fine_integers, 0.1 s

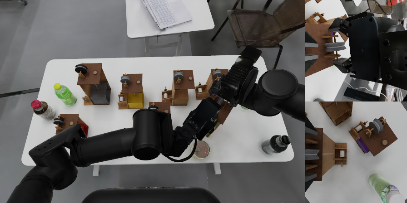R 459 -251 242, 16 -12 -98, -60 -80 0, 62. L 403 -206 244, 61 -64 -47, -73 -69 0, 13. Camera 147 -11 875, 43 2 -90, 0 -100 -2
45941,-25054,24167,29090,-9601,2999,6185,40333,-20622,24417,21977,-9491,13168,1315

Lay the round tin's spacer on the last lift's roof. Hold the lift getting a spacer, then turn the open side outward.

45983,-25087,24159,29089,-9626,3016,2152,40757,-20909,24044,21965,-9498,13207,0
